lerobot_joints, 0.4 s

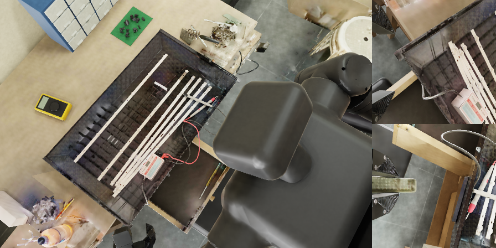R joints 67 -13 -12 -129 -1 26 27, 79 -256 56, 40 30 -87, 36 -92 -15, 27. L joints 88 67 37 -130 42 20 -2, 203 352 124, 39 -26 -88, -60 -80 -3, 89. Camera 125 142 1173, 14 -20 -97, -82 -57 0
{"right_j1.pos": 67.1, "right_j2.pos": -13.5, "right_j3.pos": -11.8, "right_j4.pos": -128.6, "right_j5.pos": -1.5, "right_j6.pos": 25.7, "right_j7.pos": 26.9, "right_grip.pos": 26, "left_j1.pos": 88.1, "left_j2.pos": 67.2, "left_j3.pos": 37.0, "left_j4.pos": -129.8, "left_j5.pos": 42.5, "left_j6.pos": 20.2, "left_j7.pos": -1.6, "left_grip.pos": 86}

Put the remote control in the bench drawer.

{"right_j1.pos": 60.2, "right_j2.pos": -20.0, "right_j3.pos": 13.3, "right_j4.pos": -129.8, "right_j5.pos": 16.0, "right_j6.pos": 32.5, "right_j7.pos": 16.4, "right_grip.pos": 0, "left_j1.pos": 79.1, "left_j2.pos": 80.3, "left_j3.pos": 45.5, "left_j4.pos": -123.2, "left_j5.pos": 41.6, "left_j6.pos": 30.1, "left_j7.pos": -11.4, "left_grip.pos": 88}
